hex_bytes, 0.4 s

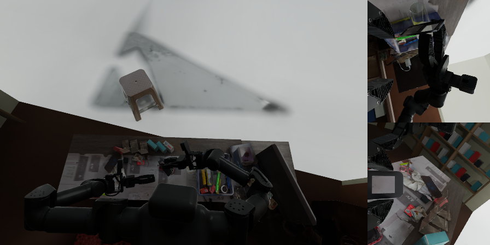R -125 1161 227, -89 45 2, 36 68 65, 47. L -177 1109 133, 97 18 15, 22 -93 -30, 68. Camera 1373, 0 92 40, 100 0 0

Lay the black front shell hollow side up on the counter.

85B6E86B4A12A179ECA7480781D8A574283F80F5B3
